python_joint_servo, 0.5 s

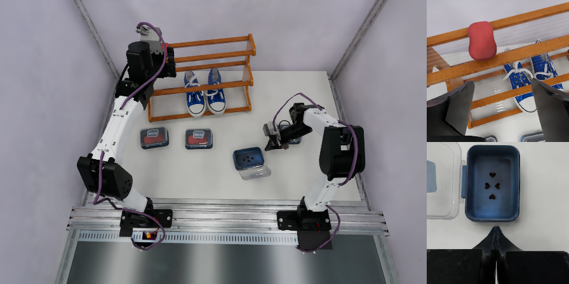R joints 3 105 68 -65 -52 -106, 279 -177 68, -18 79 -59, 98 22 0, 0. L joints -11 90 93 -19 -4 -2, 483 227 350, 96 -12 -27, -12 -99 2, 76. Camera -163 29 960, 47 2 -88, 2 -100 -1
right.servo_j([0.044, 1.836, 1.183, -1.135, -0.910, -1.848])
right.gripper.move(0.000)
left.servo_j([-0.192, 1.571, 1.629, -0.328, -0.066, -0.028])
left.gripper.move(0.076)

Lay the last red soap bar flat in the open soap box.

left.servo_j([-0.159, 1.660, 1.724, -0.347, -0.141, -0.041])
left.gripper.move(0.075)
